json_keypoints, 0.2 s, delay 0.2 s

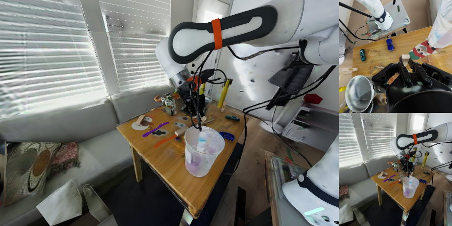R 492 93 96, -59 -5 -81, 27 93 -26, 25. Camera 392 505 371, 47 -70 -54, -83 -56 1
{"arm": {"points": [562.7, 99.1, 193.2, 486.1, 72.1, 102.1, 498.4, 113.7, 90.5]}}

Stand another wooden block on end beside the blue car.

{"arm": {"points": [551.0, 108.7, 174.4, 459.9, 97.8, 96.3, 461.2, 118.1, 94.6]}}
